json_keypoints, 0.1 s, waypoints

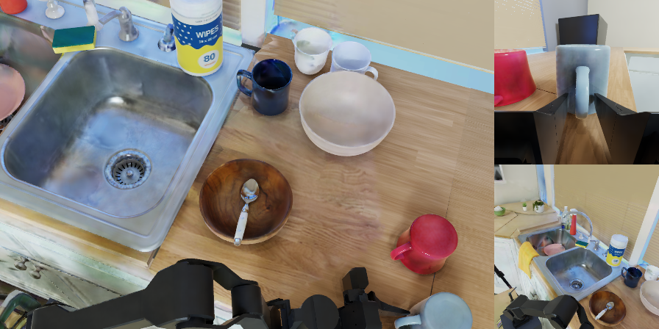R 241 -520 32, 42 -90 -11, -91 -42 -1, 31. Camera -33 -339 898, 47 18 -86, 36 -93 0
{"arm": {"points": [190.8, -412.0, 46.0, 264.5, -509.2, 32.4, 217.9, -530.9, 32.2]}}

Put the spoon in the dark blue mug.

{"arm": {"points": [179.8, -387.1, 59.4, 254.1, -484.3, 47.7, 206.6, -506.4, 47.4]}}
